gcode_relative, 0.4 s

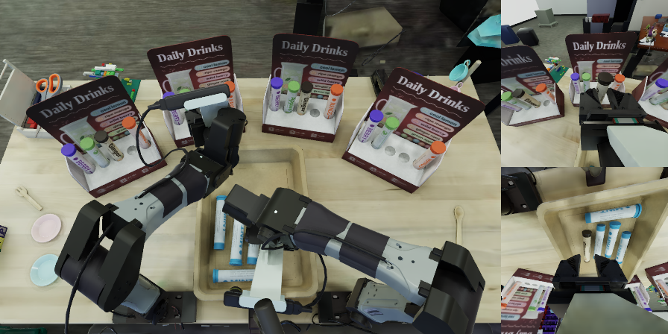R 155 -39 99, 10 -1 -100, 11 99 0, 38. L 463 129 197, 90 31 -31, 31 -95 -7, 27. Camera -13 3 844, 43 1 -90, 0 -100 -2

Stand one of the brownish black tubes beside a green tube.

T1 G91 G1 X-0.8 Y-0.3 Z-0.3 A-0.1 B0.2 C0.1 S39.2
T2 G91 G1 X12.9 Y3.3 Z-6.0 A0.5 B-1.1 C-0.1 S9.3
